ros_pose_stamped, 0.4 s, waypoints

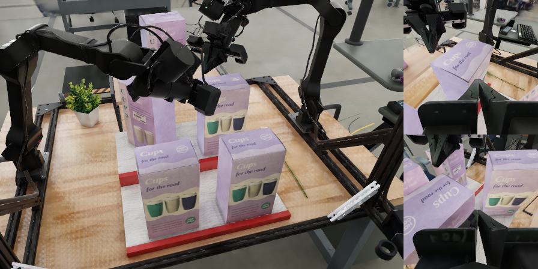R 23 -79 270, -54 61 -57, 77 64 -4, 0. L -116 -35 282, 42 -79 -46, -88 -48 3, 0. Camera -753 153 671, 76 -22 -62, -27 -96 1
right_pose: {position: {x: 0.0228, y: -0.0791, z: 0.2702}, orientation: {x: -0.385, y: -0.798, z: -0.179, w: 0.427}}
right_gripper: {position: 0.0000}
left_pose: {position: {x: -0.1162, y: -0.0352, z: 0.2816}, orientation: {x: 0.739, y: -0.428, z: 0.442, w: 0.275}}
left_gripper: {position: 0.0000}

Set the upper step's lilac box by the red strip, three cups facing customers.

right_pose: {position: {x: 0.0257, y: -0.0652, z: 0.2735}, orientation: {x: -0.420, y: -0.785, z: -0.190, w: 0.414}}
left_pose: {position: {x: -0.1101, y: -0.0099, z: 0.2884}, orientation: {x: 0.719, y: -0.470, z: 0.425, w: 0.286}}
